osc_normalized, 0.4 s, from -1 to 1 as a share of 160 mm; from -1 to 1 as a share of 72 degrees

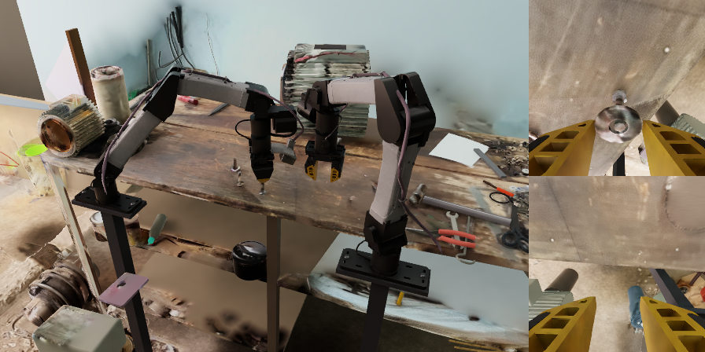R 169 -201 127, 0 0 -100, 9 -100 0, 38. L 208 -8 67, 2 -2 -100, -89 -46 -1, 40. Camera -809 -422 735, 79 32 -52, 37 -93 -1

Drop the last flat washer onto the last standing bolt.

[0.000, 0.000, 0.000, 0.000, 0.000, 0.000, 0.18, -0.001, 0.002, -0.034, 0.006, 0.004, 0.002, 0.28]
